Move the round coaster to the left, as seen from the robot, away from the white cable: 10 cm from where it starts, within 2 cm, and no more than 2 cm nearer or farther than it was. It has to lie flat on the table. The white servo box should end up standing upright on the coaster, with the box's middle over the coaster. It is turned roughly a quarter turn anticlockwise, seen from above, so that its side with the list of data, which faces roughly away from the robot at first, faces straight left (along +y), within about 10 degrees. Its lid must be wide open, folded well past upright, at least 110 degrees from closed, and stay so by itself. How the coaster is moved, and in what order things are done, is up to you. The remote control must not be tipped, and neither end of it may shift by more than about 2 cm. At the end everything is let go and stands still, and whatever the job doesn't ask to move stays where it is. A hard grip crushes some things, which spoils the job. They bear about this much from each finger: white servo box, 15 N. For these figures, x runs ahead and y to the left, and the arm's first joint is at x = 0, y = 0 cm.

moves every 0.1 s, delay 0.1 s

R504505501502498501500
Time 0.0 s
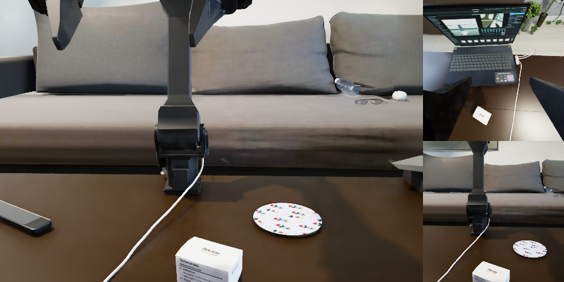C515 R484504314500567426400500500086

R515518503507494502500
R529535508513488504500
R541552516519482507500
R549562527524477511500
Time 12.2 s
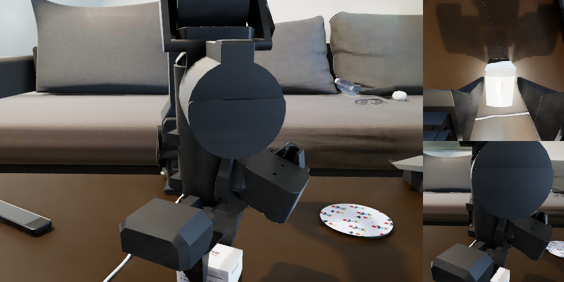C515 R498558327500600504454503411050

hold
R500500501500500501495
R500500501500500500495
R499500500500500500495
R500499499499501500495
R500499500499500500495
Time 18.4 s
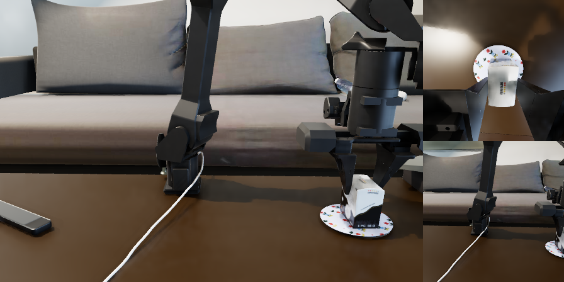C515 R552557368498600501600502501046

R500501500500500500518
hold
hold
hold
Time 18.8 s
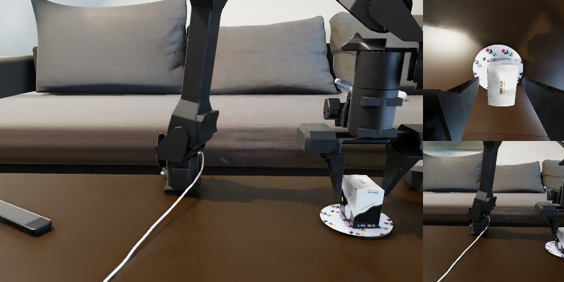C515 R552557368498600501600502501065

hold
R501502500500500508500
R502504499500501516500
R504502499500501519500
R505502499500500519500
R506499499500500511500
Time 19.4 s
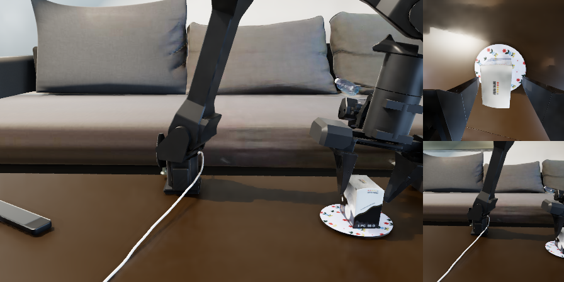C515 R555558368476597502597524501065

R507497500500500503500
R505494499
R502492499
R502491500
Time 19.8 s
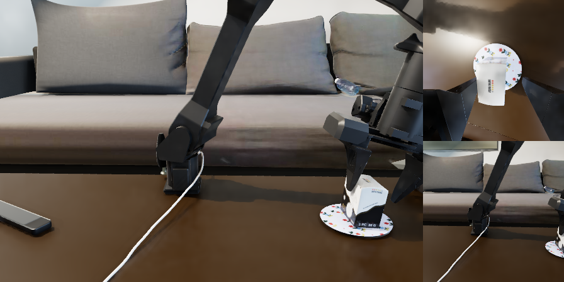C515 R556557368472596501596528501065

R502490500
R503489500
R503488500
R506488499
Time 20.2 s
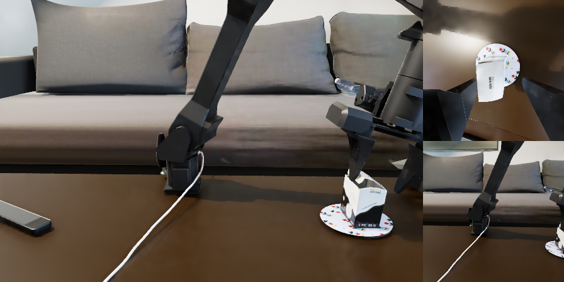C515 R557552368473596501596527501065

R509489499500500498500
R512491500500500496500
R514493500500500495500
R513495499500501496500
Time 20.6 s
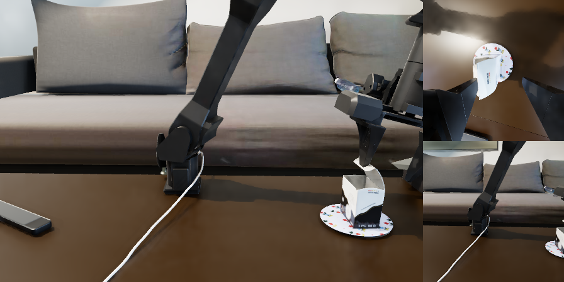C515 R562549368476597501597523501065

R513497499500500496500
R514499500500500496500
R513499500500500496500
R513499500500500497500
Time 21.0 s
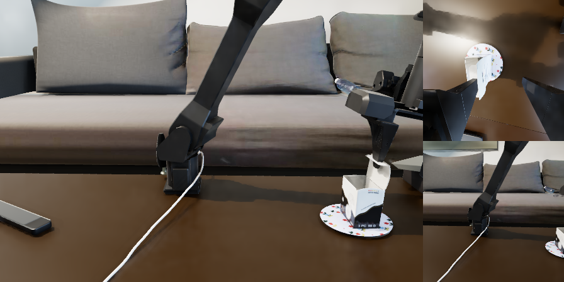C515 R566548368480598502598520501065

R513498499500500496500
R508493499500500496500
R503488500500500496500
R496478500499500494512
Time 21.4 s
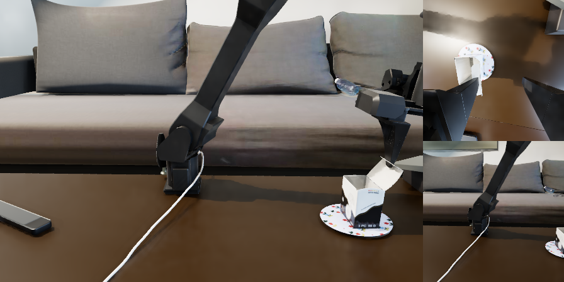C515 R570546368486599502599514500065

R491469500499500492512
R483465500500500493515
R478465501500500493507
R485480500500500496505
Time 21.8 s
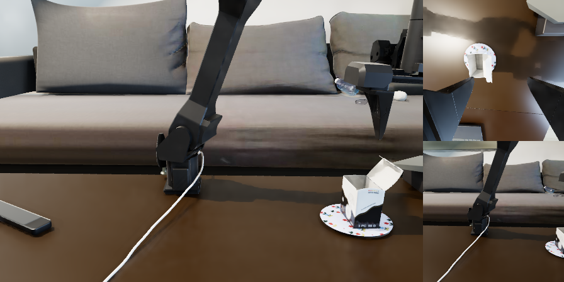C515 R564533368496600502600504500087

R495493500
hold
hold
hold
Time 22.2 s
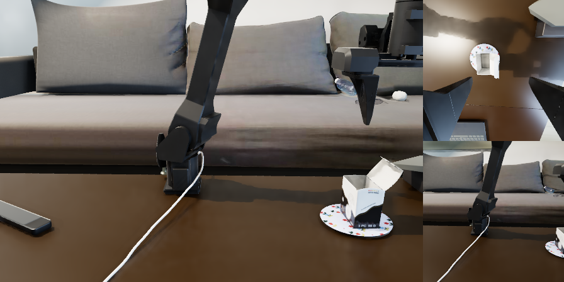C515 R563531368497600502600503500085

hold
hold
hold
hold
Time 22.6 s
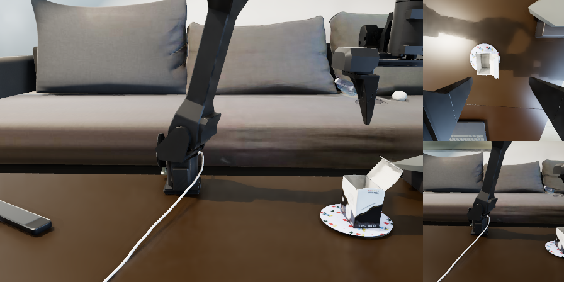C515 R563531368497600501600503500085

hold
hold
hold
hold
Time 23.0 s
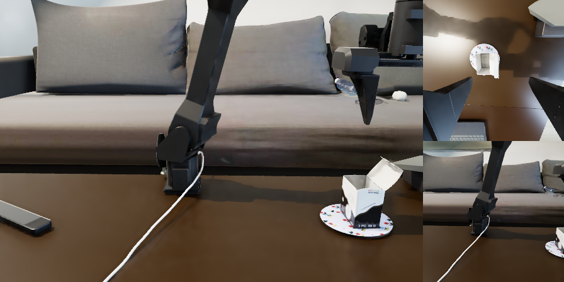C515 R563531368497600501600503500085

hold
hold
hold
hold
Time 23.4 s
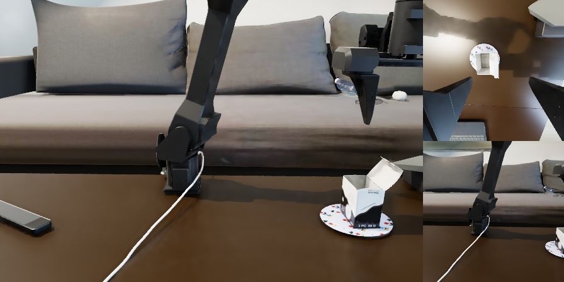C515 R563531368497600501600503500085

done
